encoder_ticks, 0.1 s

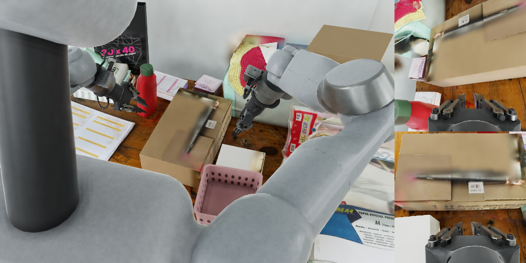R joints 31 64 -97 56 57 -13 -51, 633 -106 108, 6 37 -93, 100 -7 4, 19. L joints 18 -53 10 -73 22 1 58, 649 186 111, 43 -45 -78, -86 5 -51, 19. Camera -185 -226 969, 66 19 -72, 28 -96 0
2405,2771,944,2683,2700,1903,1463,19,2257,1440,2161,1222,2295,2062,2705,19

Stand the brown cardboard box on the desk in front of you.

2404,2772,946,2682,2701,1904,1461,19,2257,1439,2162,1221,2296,2063,2705,19
